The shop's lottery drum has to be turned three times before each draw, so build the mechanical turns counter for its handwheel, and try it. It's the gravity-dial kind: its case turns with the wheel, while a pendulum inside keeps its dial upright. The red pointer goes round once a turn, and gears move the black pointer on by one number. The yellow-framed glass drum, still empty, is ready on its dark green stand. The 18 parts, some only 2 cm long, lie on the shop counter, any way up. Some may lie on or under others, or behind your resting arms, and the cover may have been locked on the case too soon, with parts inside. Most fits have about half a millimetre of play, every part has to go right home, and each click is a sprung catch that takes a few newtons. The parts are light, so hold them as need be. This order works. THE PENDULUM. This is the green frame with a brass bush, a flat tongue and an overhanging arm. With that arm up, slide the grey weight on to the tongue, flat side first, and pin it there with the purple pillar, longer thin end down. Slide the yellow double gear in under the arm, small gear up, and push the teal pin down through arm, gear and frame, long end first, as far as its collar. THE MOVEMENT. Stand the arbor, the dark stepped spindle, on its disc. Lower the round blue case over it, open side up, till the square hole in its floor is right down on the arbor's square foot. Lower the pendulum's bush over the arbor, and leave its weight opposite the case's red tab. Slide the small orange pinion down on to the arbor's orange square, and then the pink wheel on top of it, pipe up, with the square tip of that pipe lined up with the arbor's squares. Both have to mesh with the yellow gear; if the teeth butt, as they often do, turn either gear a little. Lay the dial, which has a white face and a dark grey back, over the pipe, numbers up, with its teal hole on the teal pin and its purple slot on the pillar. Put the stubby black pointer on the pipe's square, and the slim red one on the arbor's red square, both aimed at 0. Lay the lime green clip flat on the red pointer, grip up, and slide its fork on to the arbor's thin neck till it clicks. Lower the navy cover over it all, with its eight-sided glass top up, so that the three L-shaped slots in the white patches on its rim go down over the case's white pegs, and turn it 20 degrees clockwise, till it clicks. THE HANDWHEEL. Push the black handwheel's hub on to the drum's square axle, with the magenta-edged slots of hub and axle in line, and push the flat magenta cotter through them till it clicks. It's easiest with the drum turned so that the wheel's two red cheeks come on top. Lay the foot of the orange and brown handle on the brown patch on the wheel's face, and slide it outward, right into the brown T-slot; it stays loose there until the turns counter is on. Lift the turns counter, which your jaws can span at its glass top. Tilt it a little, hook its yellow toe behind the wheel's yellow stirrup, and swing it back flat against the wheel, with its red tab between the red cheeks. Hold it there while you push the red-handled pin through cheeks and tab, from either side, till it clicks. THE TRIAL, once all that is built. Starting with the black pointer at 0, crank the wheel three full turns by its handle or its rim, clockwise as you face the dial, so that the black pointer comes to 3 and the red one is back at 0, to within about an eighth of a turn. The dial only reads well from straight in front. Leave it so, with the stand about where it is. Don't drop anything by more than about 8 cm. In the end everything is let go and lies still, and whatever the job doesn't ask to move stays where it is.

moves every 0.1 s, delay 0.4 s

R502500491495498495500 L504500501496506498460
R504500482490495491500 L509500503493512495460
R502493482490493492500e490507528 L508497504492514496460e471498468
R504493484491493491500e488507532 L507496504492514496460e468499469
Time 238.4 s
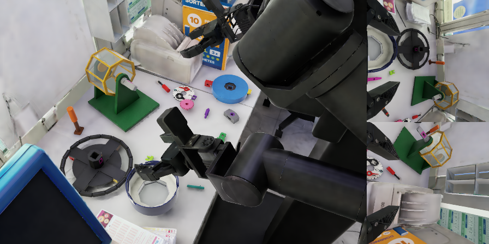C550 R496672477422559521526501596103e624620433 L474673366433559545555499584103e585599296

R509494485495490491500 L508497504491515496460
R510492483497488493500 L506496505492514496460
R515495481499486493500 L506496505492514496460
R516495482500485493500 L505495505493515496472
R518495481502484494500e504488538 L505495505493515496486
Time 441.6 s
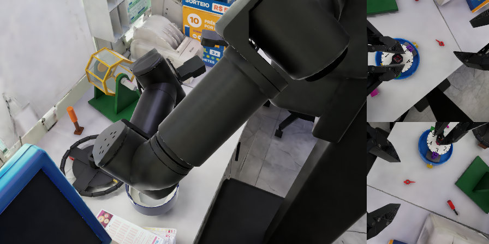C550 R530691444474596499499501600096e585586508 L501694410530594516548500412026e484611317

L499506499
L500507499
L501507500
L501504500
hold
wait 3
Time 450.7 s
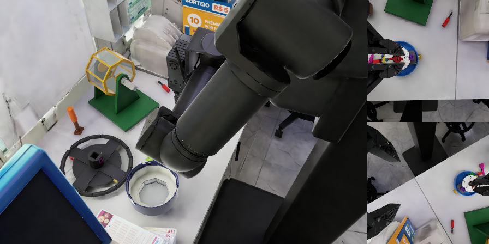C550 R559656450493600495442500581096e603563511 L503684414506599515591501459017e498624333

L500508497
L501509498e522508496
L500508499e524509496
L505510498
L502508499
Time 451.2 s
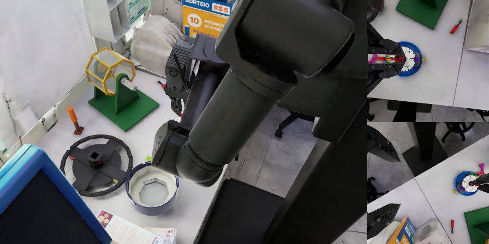C550 R559656450493600495442500581096e603563511 L500685411505599517596501470017e505627330

L501506499
L500503500e510503500
Le509503500
L502501499
hold
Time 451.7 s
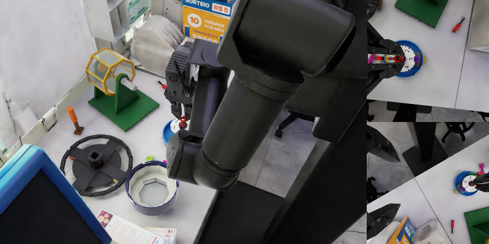C550 R559656450493600495442500581096e603563511 L500689410505599516596500471017e512630328

hold
hold
L500500501
hold
L500503501
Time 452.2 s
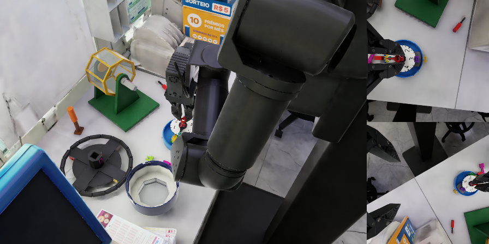C550 R559656450493600495442500581096e603563511 L500689410505599516596500471017e515631328

L500505501
L500507500e513503502
L500508500e514504502
L503506499
L500500500500500500490
L500500500
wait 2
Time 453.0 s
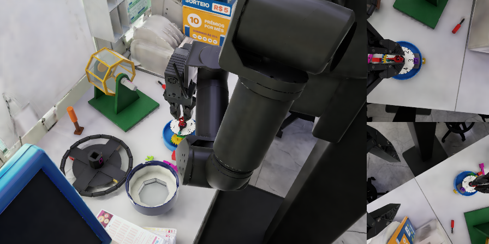C550 R559656450493600495442500581096e603563511 L499691411504598518596501471017e518631328

hold
hold
L500498500
L500497500
L500497501
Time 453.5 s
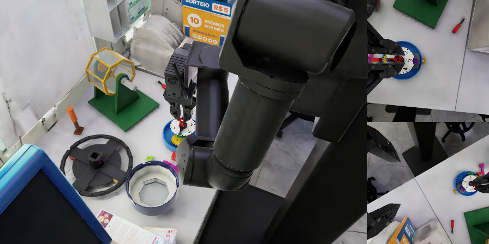C550 R559656450493600495442500581096e603563511 L499691411504598517596501471017e518631328

hold
hold
hold
L501500499
L503501498500500499490
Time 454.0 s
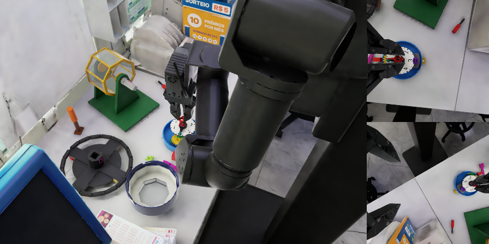C550 R559656450493600495442500581096e603563511 L499690411504598517596501471017e518631328

L503504497
L501506498
L500505499
L500506498
L501508499
L501507499e509502501
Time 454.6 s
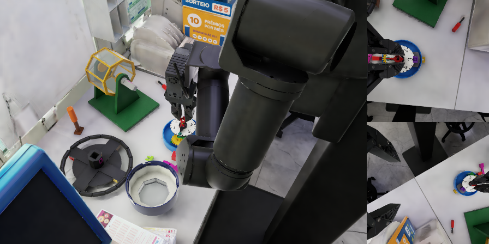C550 R559656450493600495442500581096e603563511 L500691411505598517596500470017e518631328

L500506500e508502501
L501508499
L500506499
L500503500
hold
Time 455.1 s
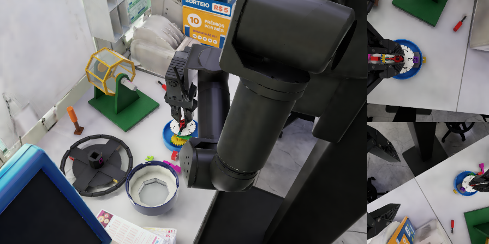C550 R559656450493600495442500581096e603563511 L500693411505598517595501470017e520632328

hold
L500500500
hold
hold
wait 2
R491501493498508500500 L500500500500500500514
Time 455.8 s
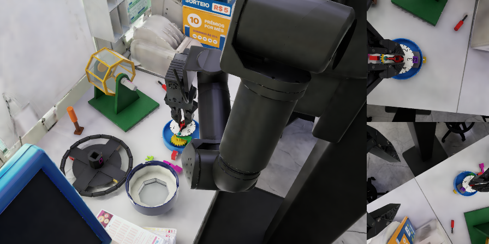C550 R559656450493600495442500581096e603563511 L500695411505598517596500471017e521632328

R482501487497516499500 L500500500500500500513
R480503485496518498500 L500500500500500500511
R480503485496518498500
R480503485497518498500 L499486497
R480503485497517499500 L498472494
R483504485497516499500 L490475484
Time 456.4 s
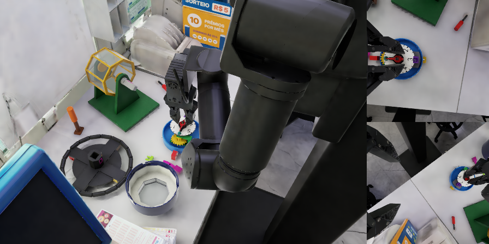C550 R554655446493600493455503589096e599564511 L500695411505598517596500471027e521632327

R485504487497515498500 L484485474
R489503489497511498500 L485491473e499495474
R489503491498510499500 L486494472e502494473
R489504490498511499500 L487496468
R489504489497511498500 L483496464
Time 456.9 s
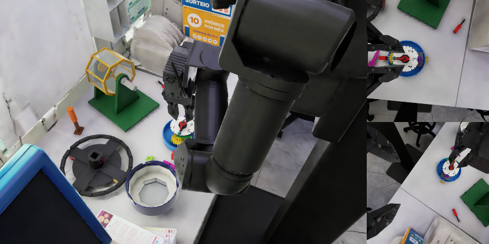C550 R544656440492599490484508598096e592568512 L499687408505598517596500470029e517631325

R494503492498507498500 L489497476
R492504493499507499500e494511498 L489497476
R489504491498510499500 L487496471
R488505489497511498500 L482495464
R493504493498507498500 L489497476e493485476
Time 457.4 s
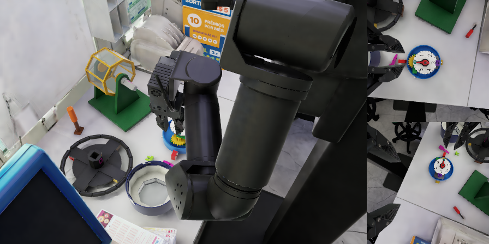C550 R537657434492599487506513599096e586573512 L491683392505598517596500470029e516626310

R492504493498507499500 L489497476e492483477
R488505491498510499500 L486495471
R487506489498512498500 L481494464
R493504492499507498500 L490496476
R493504492498507498500 L490497476
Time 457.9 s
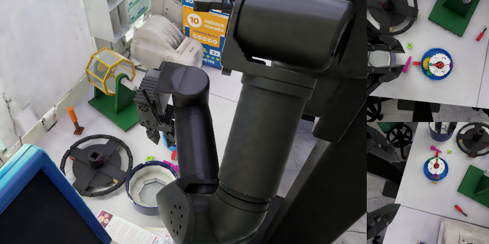C550 R532659430491599485522516596096e582577511 L486682380506598518596500471029e515620297

R488505491498510498500 L488496472
R487507489498511498500 L482495464
R493505492498507499500 L490497475
R490506490497510498500 L497499489
R482509486496516498500 L501500498
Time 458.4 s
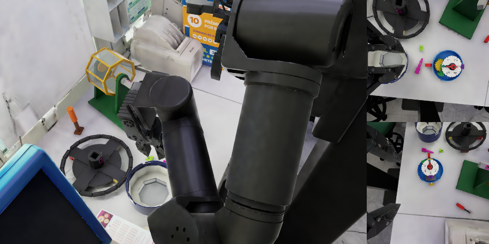C550 R526661426491598484539518590096e577582509 L480680367506598518595500470029e515612286

R480512483496517497500
R481513482496517496500
R480513482496518496500
R481514482496518496500
R481515482496517496500
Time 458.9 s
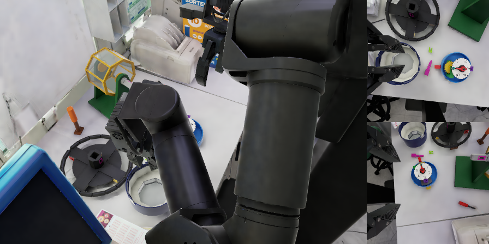C550 R518664421490598481559521578096e571590505 L476679359505598517596500471029e517606280

R481515482495517496500
R481516481495518496500e482518478
R480516481496518496500e481518476
R480517482496517496460
R480518482495517496460
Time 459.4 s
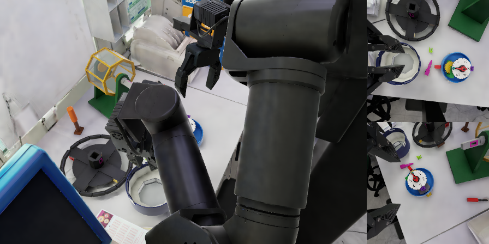C550 R507671413489597478582521553096e562601496 L476679359505598517596500471029e517606280

R480519482495518495460
R480519482495518495460
R480520482496518495464
R480522482496518495475
R480522481495518495487
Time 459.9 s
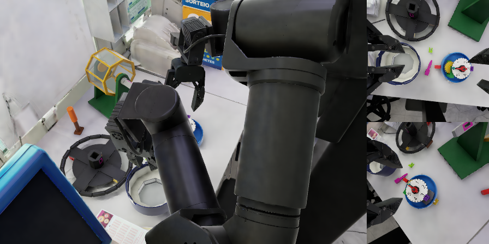C550 R497680405488596474596518522066e555611483 L476679359505598517596500471029e517606280

R481522482495518494500
R482521483495517494500
R484519485496515495500
R489514489497511497500
R493513490498507498500
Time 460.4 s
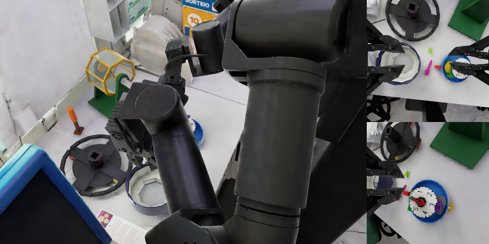C550 R485690397487595471599510488024e552620467 L476679359505598517596500471029e517606280

R496513492498505498500
R497512492498503498500
R497510494499503499500
R498507495
R499506495499502499500e495498496
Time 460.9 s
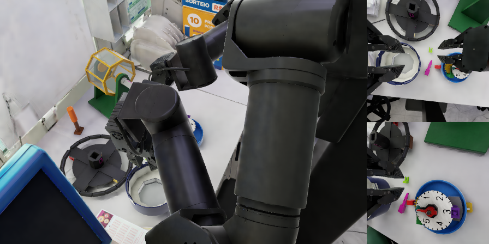C550 R478698392486594469595504468023e550624454 L476679359505598517596500471029e517606280

R498507495e494498497
R496506498500502499500
R498505496
R498502497
R500501497
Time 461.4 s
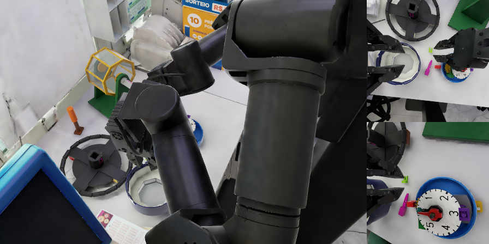C550 R477702389486594468593501464023e550624450 L476679359505598517596500471029e517606280

R501500498
R501500498
R501500498
R501500498
hold
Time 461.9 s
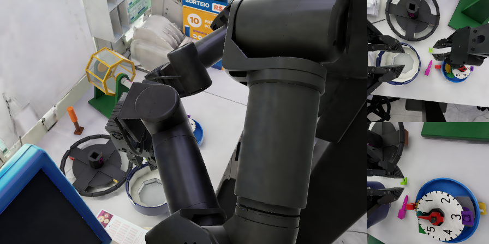C550 R476704389487594468593501463023e549624449 L476679359505598517596500471029e517606280

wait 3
R499503499
R499506498
R500508498
R500506498
R500505498
R499506498
R499508498
R500506498
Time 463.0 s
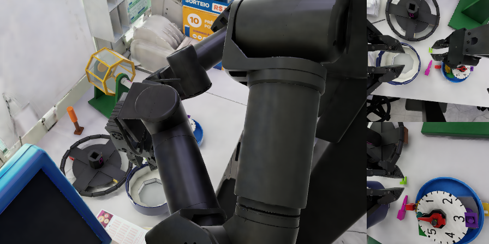C550 R476706388487594468593501463023e549624447 L476679359505598517596500471029e517606280

R500506498
R499506498
R499507498
R500506498
R498502501501500501477
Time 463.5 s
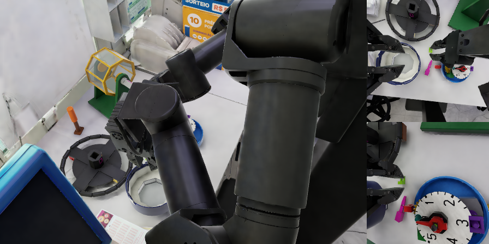C550 R475709386487594468593501463023e549624446 L476679359505598517596500471029e517606280

R498500501501500500477
R500500501500500500486
R498500503501499501494e501501499
R500501503501499500494
R502501498499500499494
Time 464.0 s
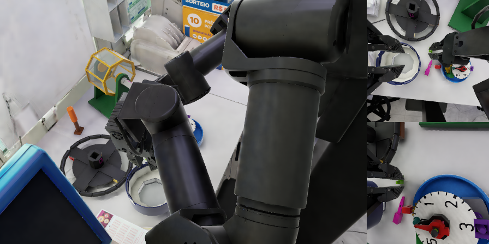C550 R476711385487594468592500462012e548624445 L476679359505598517596500471029e517606280

hold
R498500501
R499500501
hold
hold
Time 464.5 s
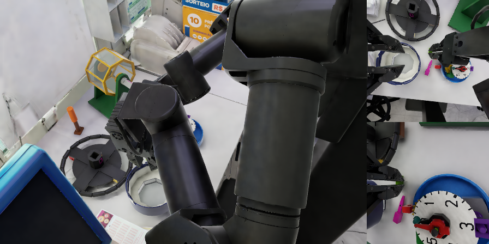C550 R476711385487594468593500463008e547624445 L476679359505598517596500471029e517606280

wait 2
R503485502
R505470504
R502470503
R510477508500501501493
R521480515500502500493
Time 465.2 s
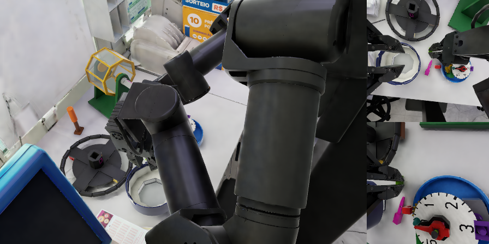C550 R476710386487594468593500463008e547624446 L476679359505598517596500471029e517606280

R522484514
R523486514500502500493
R526485516
R528487516500502500493
R527487516e523503516 L507508511
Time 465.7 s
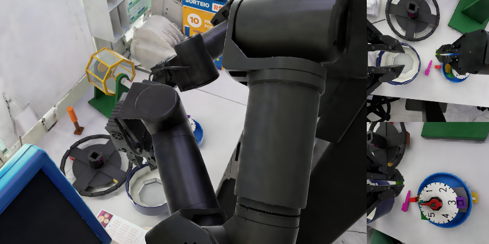C550 R481697391486594468592500461008e551624454 L476679359505598517596500471029e517606280

R529486516499502499493e525503515 L514516522
R529488515 L518518527
R524490515500502500493 L516517527
R522491514 L516518528
R522493511500502499493 L517518527
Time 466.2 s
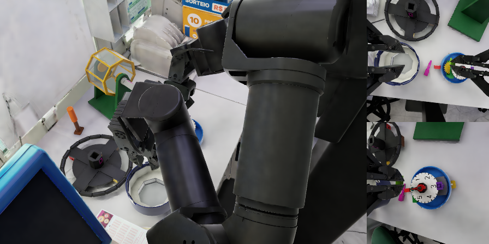C550 R493690399484594469590501457008e559624464 L478681362504599517596501471029e517608282

R513503507e520504500 L517518527
R506512502e520507493 L516518526
R507516499 L515516524
R503509499 L510510517
R501504499 L506510512
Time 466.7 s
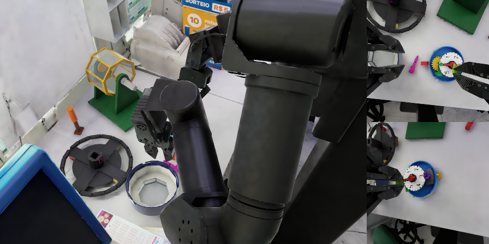C550 R503685407483594470589501454008e568624471 L485690374505598517596501471029e518618292

L504512509
Re508504494 L505512508
Re509504493 L505510507
R503502497 L504508506
L503507505
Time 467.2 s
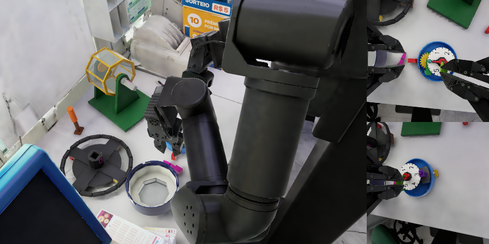C550 R504689407484594470589500454008e573626469 L490697383505598517596501471029e520623300

L503506505
L503506505
Re509504493 L503506505
Re510504492 L502505503
R503501498 L501502502
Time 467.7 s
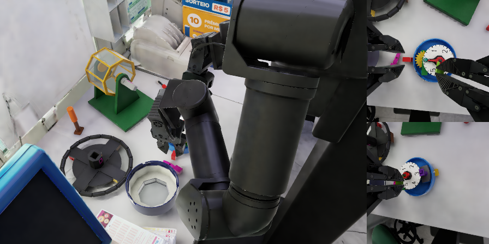C550 R505689407484594469589500454008e574627467 L492701385505598517596500471029e522625303

hold
hold
hold
hold
hold
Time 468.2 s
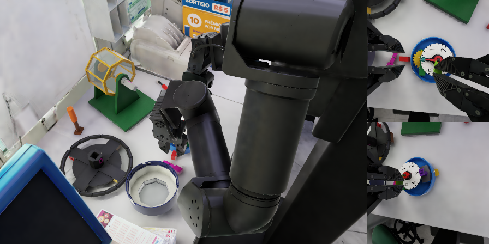C550 R505689407484594469589499454008e576628465 L493703387505598517596500471029e523626304

hold
hold
hold
L500503501
L501506501
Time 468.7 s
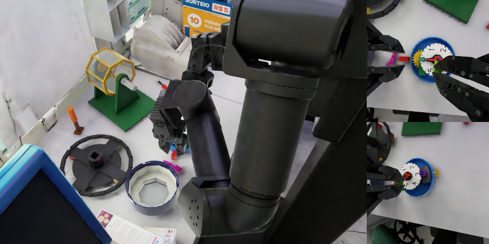C550 R504689407484594469589500454008e576628465 L493703387505598517596500471029e523626305

L501507501
L501506501
L500506501
L500507501
L500507501
L500506500500500499500
